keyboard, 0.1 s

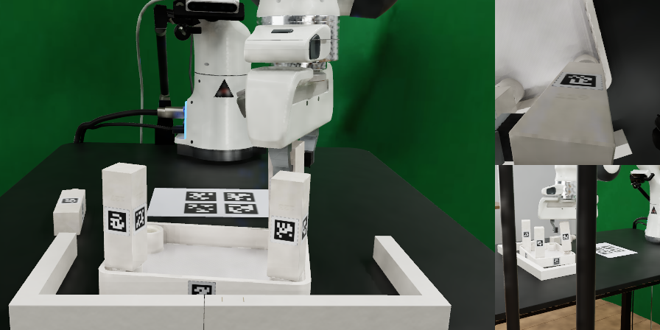R 59 155 642, 3 100 -2, 37 0 93, 69. Camera 276, 1 24 97, 100 -3 0

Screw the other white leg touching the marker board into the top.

-
